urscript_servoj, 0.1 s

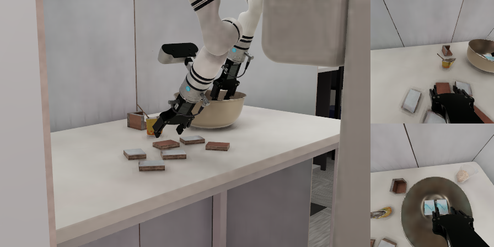R joints 51 80 -149 -74 51 49 66, 457 -258 82, 40 -4 -91, -11 -99 0, 46. L joints -85 -114 21 -86 -16 63 31, 368 48 47, 65 -13 -75, -21 -98 0, 61. Camera -524 913 326, 68 -70 -21, -72 -70 0
servoj([0.8850, 1.4025, -2.6065, -1.2903, 0.8942, 0.8594, 1.1445]) # right
rq_move(67) # right
servoj([-1.4763, -1.9904, 0.3676, -1.5040, -0.2857, 1.0996, 0.5329]) # left
rq_move(5) # left

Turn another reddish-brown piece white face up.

rq_move(71) # right
servoj([-1.4458, -2.0228, 0.3857, -1.4089, -0.2791, 1.0400, 0.5417]) # left
rq_move(2) # left
